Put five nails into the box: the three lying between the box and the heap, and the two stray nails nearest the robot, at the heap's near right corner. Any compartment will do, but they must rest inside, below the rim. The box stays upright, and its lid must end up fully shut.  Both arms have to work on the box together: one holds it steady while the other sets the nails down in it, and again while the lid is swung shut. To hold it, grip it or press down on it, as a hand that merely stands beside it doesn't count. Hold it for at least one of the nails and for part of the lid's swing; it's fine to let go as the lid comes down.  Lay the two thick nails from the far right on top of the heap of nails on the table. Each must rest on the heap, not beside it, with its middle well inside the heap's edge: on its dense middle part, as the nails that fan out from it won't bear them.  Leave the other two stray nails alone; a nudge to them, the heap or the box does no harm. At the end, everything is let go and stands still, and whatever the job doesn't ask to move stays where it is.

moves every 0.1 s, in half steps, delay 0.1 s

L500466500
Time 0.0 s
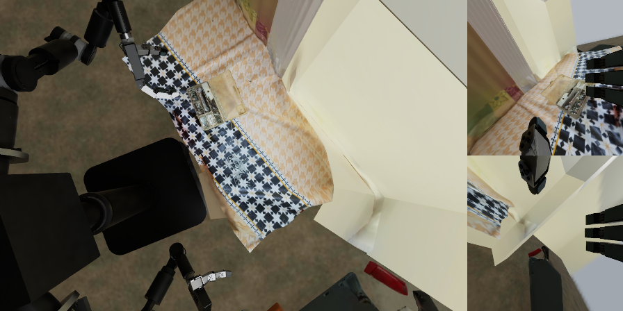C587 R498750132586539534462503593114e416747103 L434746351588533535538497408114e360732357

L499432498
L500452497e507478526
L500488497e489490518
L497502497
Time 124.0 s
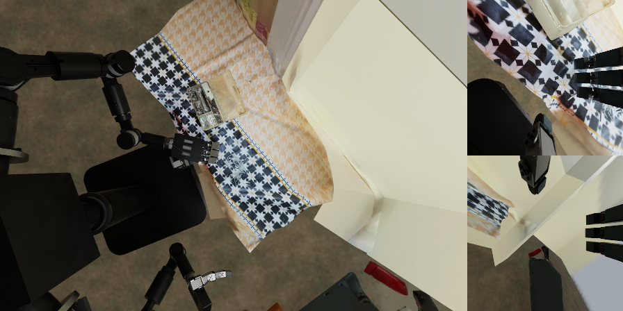C587 R498750132586539534462503593114e416747103 L457795258494600501588505548081e385727337

L490502482498486501500
L489500478500476500500
L485502474500474500500
L486502472497474500500
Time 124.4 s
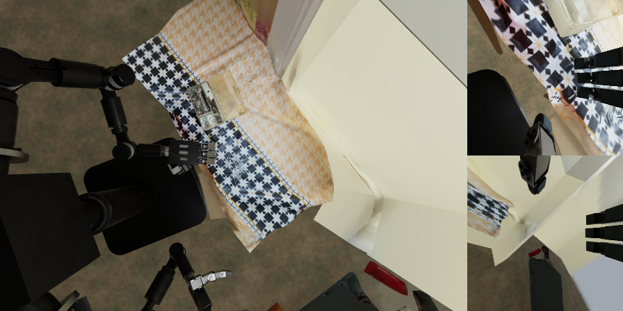C587 R498750132586539534462503593114e416747103 L456795255494600501581505558081e382731328

L491500484498486501500
L491500489
L489502494
L490502495
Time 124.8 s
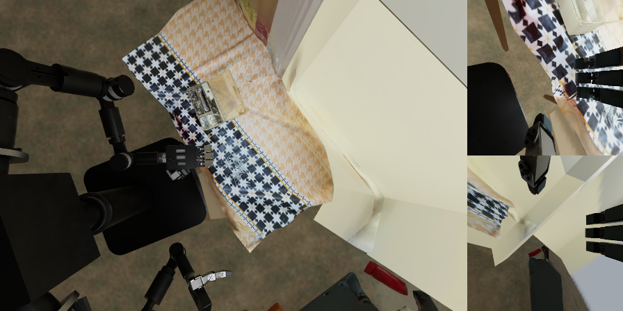C587 R498750132586539534462503593114e416747103 L453795252493600499576506565081e380734320

L493502495
L500494500
L504488502
L507478502
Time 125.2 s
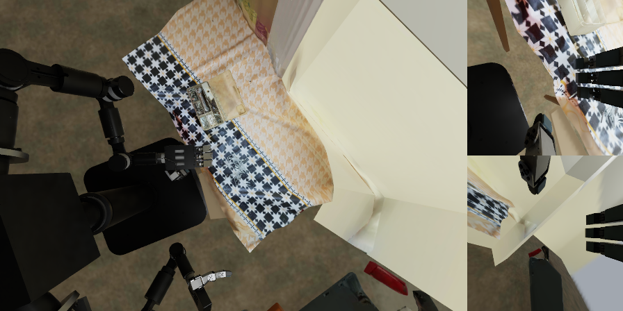C587 R498750132586539534462503593114e416747103 L452795251493600500576506565081e380734320

L508470503
L518468503499498498491
L528468502499498498491
L517480501
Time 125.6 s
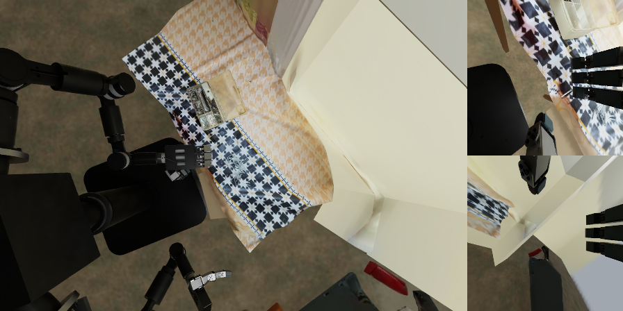C587 R498750132586539534462503593114e416747103 L455789251493600500576506565070e382733321

L503494500
hold
hold
L510508502500502494495
L518516505501502489495
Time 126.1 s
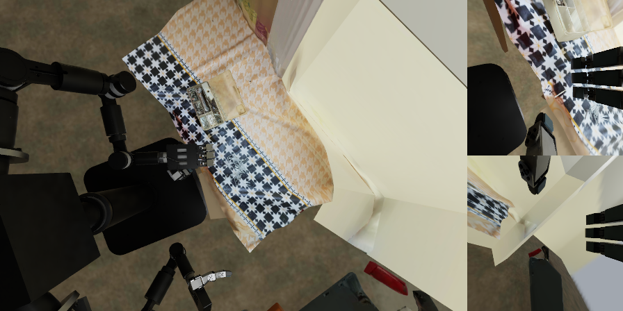C587 R498750132586539534462503593114e416747103 L457787252494600499576505565068e383732321

L517518507502502487500
L515516505501502489500
L514512504499502490500
L512510505501500492495
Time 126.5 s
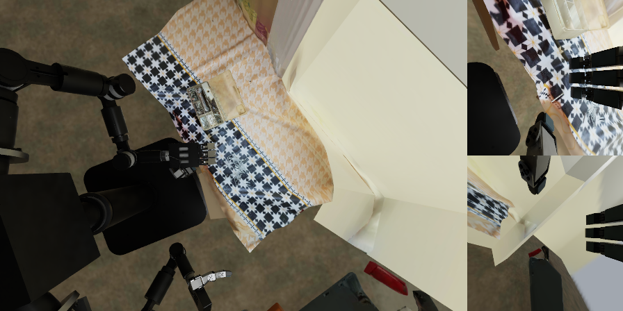C587 R498750132586539534462503593114e416747103 L461791254503600499576498565065e382733320

L511510504501500492495
L510510502501502492500
L508510503502502493500
L507508502500500494500
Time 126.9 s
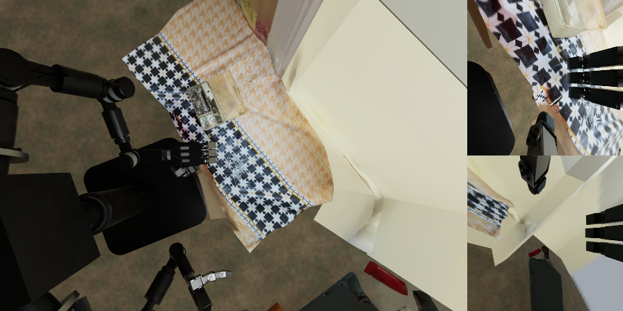C587 R498750132586539534462503593114e416747103 L463793255509600499576493564059e381734318

L506506500500500494500
L507506502
L507506502500502494500
L506504500
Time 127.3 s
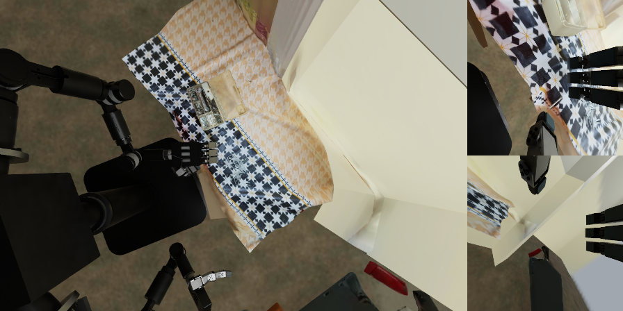C587 R498750132586539534462503593114e416747103 L465795255513599500576491564059e380734316

L506504500500500497500
L504504499
L502504499
L500504500
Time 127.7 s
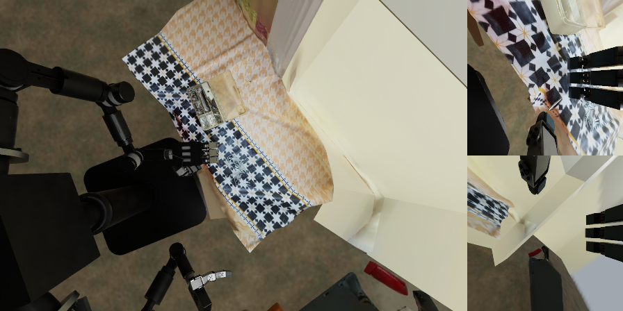C587 R498750132586539534462503593114e416747103 L466796255515599500576489563059e380735315

L500504500
L499506498
L499506498
L500504500
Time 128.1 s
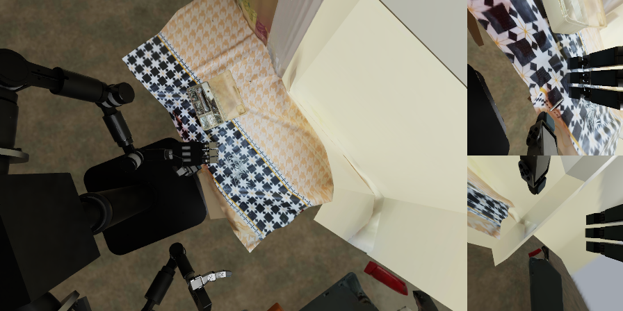C587 R498750132586539534462503593114e416747103 L466797255515599500576489563059e380735314

L500504500
L499504498
L499504498
L500506500
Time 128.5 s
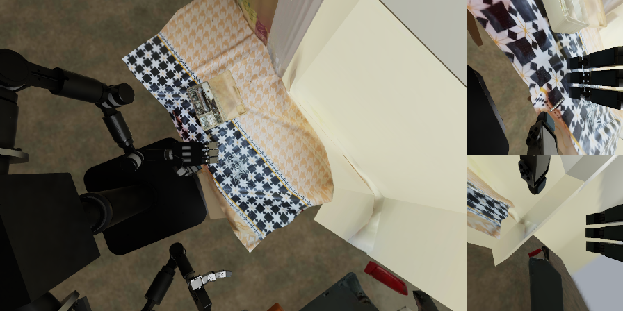C587 R498750132586539534462503593114e416747103 L466797255515599500576488563059e380735314

L499506498
L499506498
hold
hold
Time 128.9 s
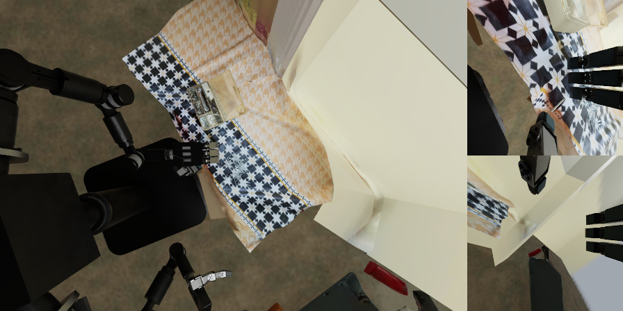C587 R498750132586539534462503593114e416747103 L466798255515599500576488564059e379735313

hold
hold
L499500498500500500480
L500500500502500499480
L500496500
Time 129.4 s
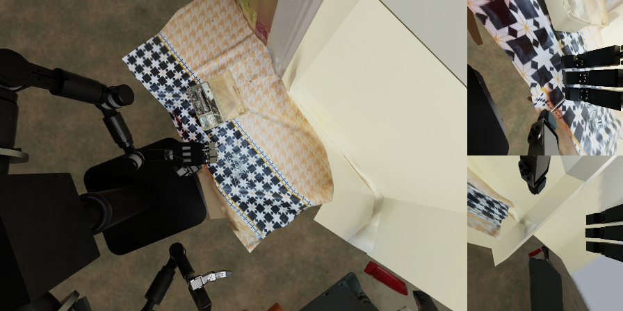C587 R498750132586539534462503593114e416747103 L466798255516599500576488564039e380735313

L500488500
L513472512
L531458526
L523472520
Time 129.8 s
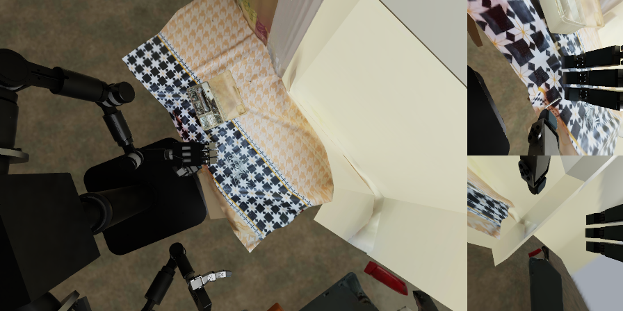C587 R498750132586539534462503593114e416747103 L467794256515599500577488563038e380734315

L507488508
L500496500
hold
hold
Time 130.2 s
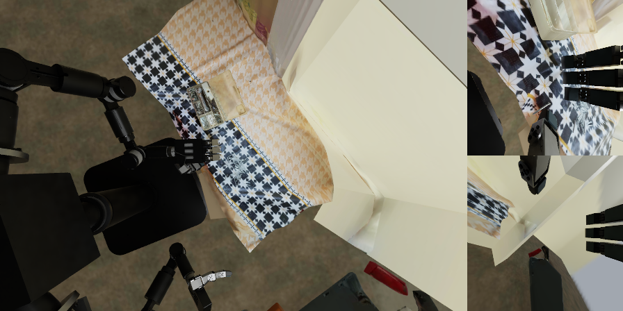C587 R498750132586539534462503593114e416747103 L469791258515599500576488563038e382733319

hold
L500484500500500500522
L500470500500500500522
L503480500497500500505
L501496502
hold
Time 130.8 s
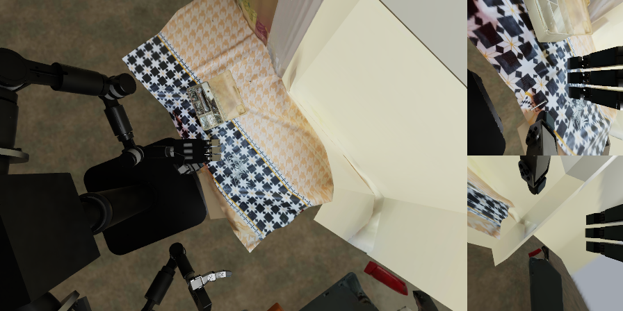C587 R498750132586539534462503593114e416747103 L469788257515599499577489563059e383732321

hold
hold
L490500495500508497500e499498514
L469498490501524492500e498494537
L465500491501526492500e497494542
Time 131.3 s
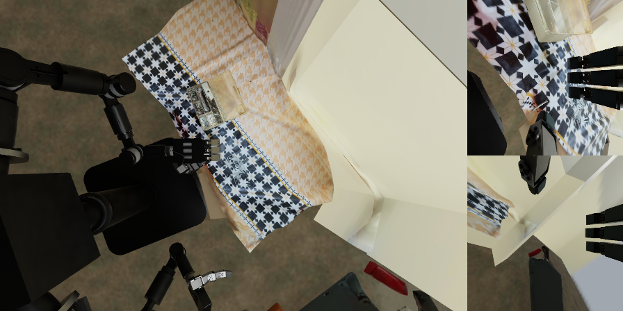C587 R498750132586539534462503593114e416747103 L466788256518598497581487557059e383732323

L482502497502512496500e499496520
hold
hold
hold
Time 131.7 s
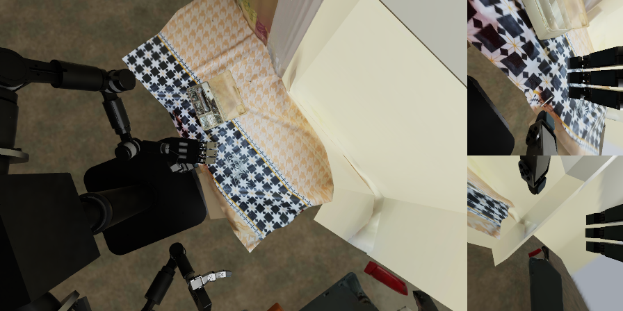C587 R498750132586539534462503593114e416747103 L464788256519598497584485552059e383731327

hold
L500506500
L502514499
L500516500
L500514500
L500512500
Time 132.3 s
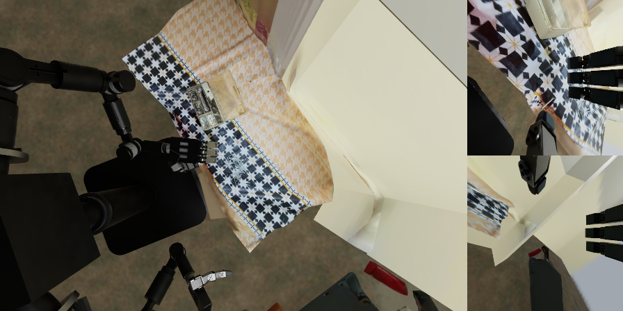C587 R498750132586539534462503593114e416747103 L464791257520598497584485552059e382732326

L500510500
L500510500
L500510500
L500508500
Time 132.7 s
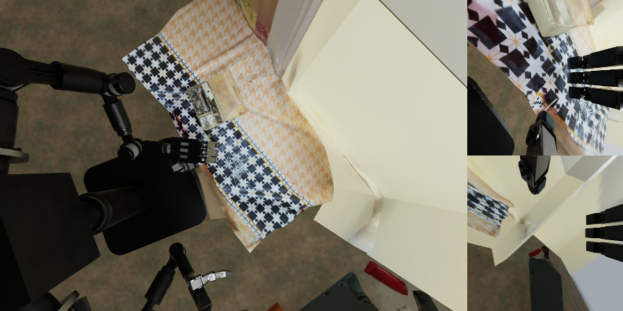C587 R498750132586539534462503593114e416747103 L464793257520598497584485552059e382732325

L500506500
L500506497
L500506497
L500506500
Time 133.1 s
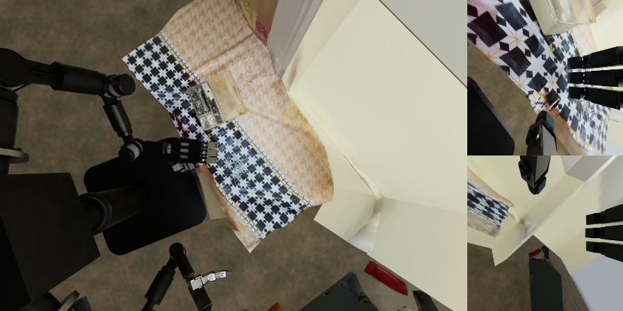C587 R498750132586539534462503593114e416747103 L464794256520598497584485552059e381733323

L500506500
L500506500
L500504500
L500504500
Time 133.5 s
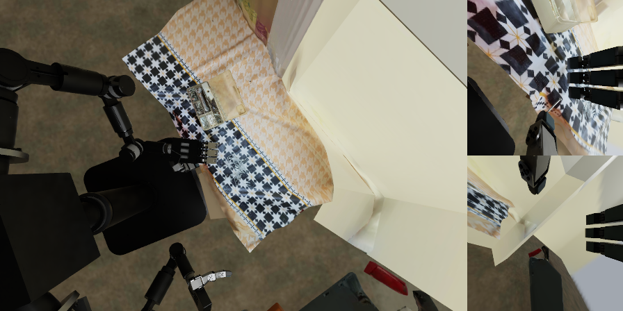C587 R498750132586539534462503593114e416747103 L464795256520598497584484552059e381733323

L499504498
L499506498
L500506500
L500504500
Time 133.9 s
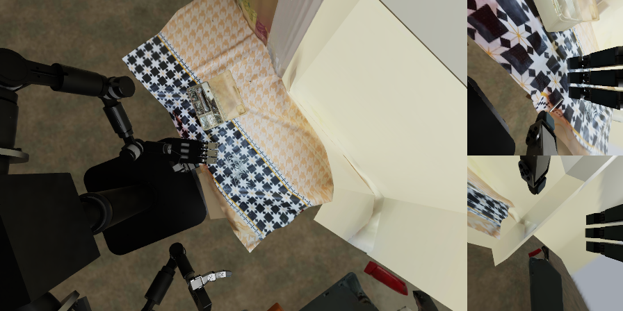C587 R498750132586539534462503593114e416747103 L464796256520598497584485552059e381733322

L500504500
hold
hold
hold
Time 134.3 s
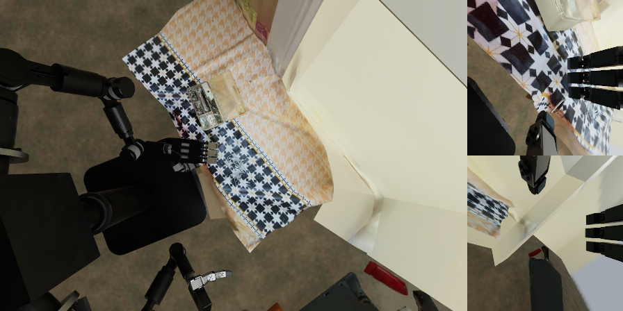C587 R498750132586539534462503593114e416747103 L464797256520598497584484552059e381733322

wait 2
L500494497500502503500
L502488493499502508500
L502494496
L501504502
L501506502
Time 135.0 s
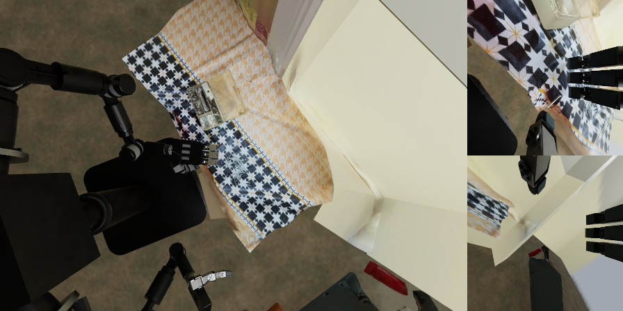C587 R498750132586539534462503593114e416747103 L464795255516599497585488551059e382732323

L498506501
L497504500
L499504498
L500506500
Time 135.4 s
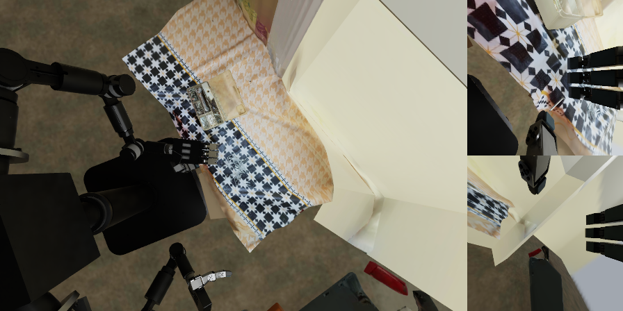C587 R498750132586539534462503593114e416747103 L464797255516599497585488551059e382733323

L500504500
L500504500
L500506500
L500506500
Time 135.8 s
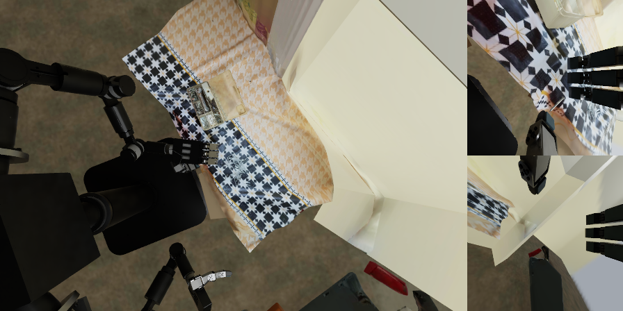C587 R498750132586539534462503593114e416747103 L465797255517599497585487551059e382733322

L497506500
L497504500
hold
hold
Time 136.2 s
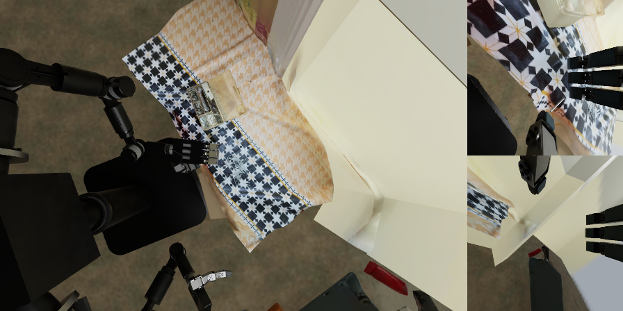C587 R498750132586539534462503593114e416747103 L465798255517599496585487552059e381733322

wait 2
L502492506502496499500
L505484509502494499500
L502492506
L500500500
L498504501
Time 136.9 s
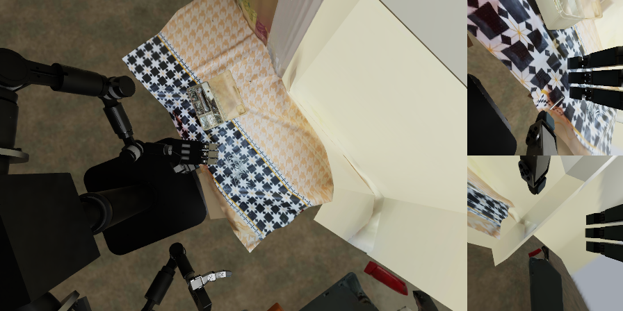C587 R498750132586539534462503593114e416747103 L464797255517599498584487553059e381733322

L498504501
L499506498
L499504498
L499504498
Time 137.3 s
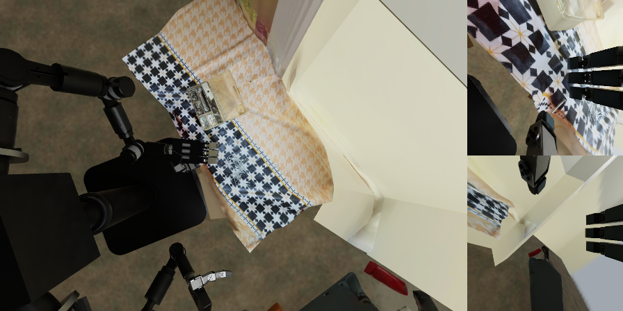C587 R498750132586539534462503593114e416747103 L464798256517599498584487553059e381733321

L500504500
L500506500
hold
hold
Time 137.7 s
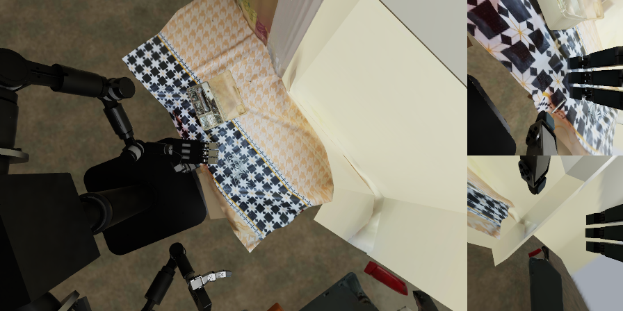C587 R498750132586539534462503593114e416747103 L465798256517598498583486553059e381734321

hold
hold
hold
L497500500501500502479
L498502501501500502479
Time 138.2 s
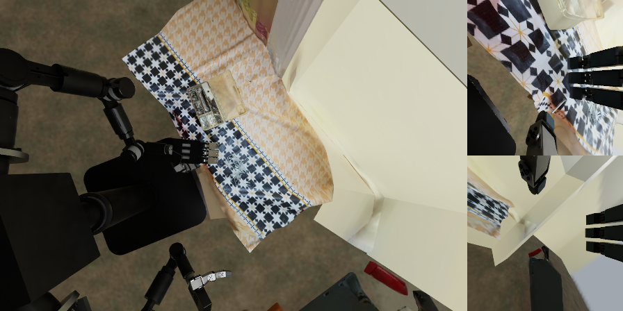C587 R498750132586539534462503593114e416747103 L465798256517599498583486554036e381734321

L500502500
hold
hold
hold
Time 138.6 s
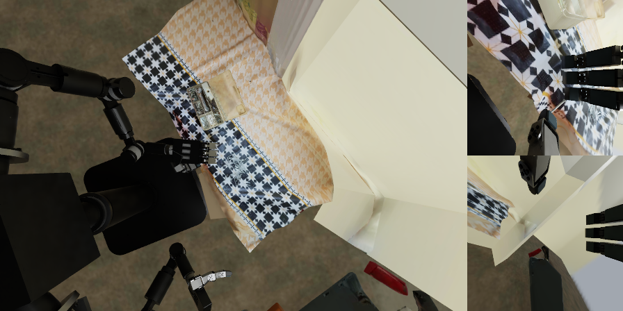C587 R498750132586539534462503593114e416747103 L465798256517599498583487554038e381733321

L500494500
L500488500
L515472514
L531458526
L523470520
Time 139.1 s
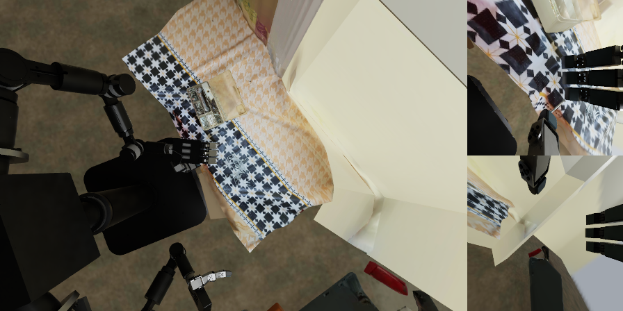C587 R498750132586539534462503593114e416747103 L466794257516599498584487553037e382732324

L508488506
hold
hold
hold
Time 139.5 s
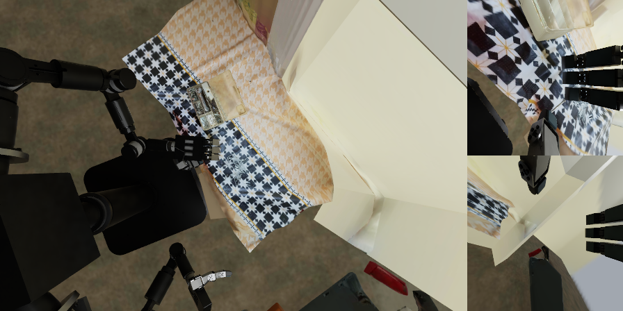C587 R498750132586539534462503593114e416747103 L469791259517599498583487554037e384730327

hold
L504496505500500497500e500500503
L516486515501504492500e504494510
L529472527502508485500e510488523
L540460542504512478500e515480532
L546448550507516472500e517474541
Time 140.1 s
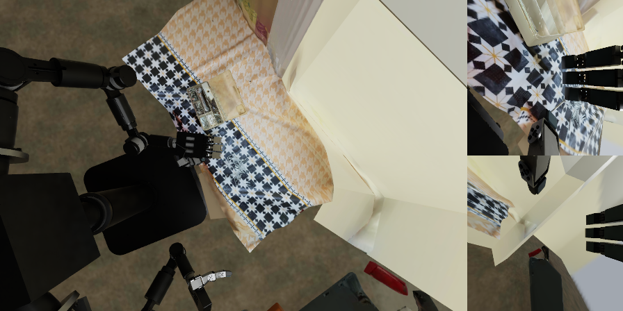C587 R498750132586539534462503593114e416747103 L473786264526596497585478548037e386728332

L546440555510522469500e518468548
L539438556513528470500e519462555
L529440560517534471500e517456559
L515448559520538477500e513450563
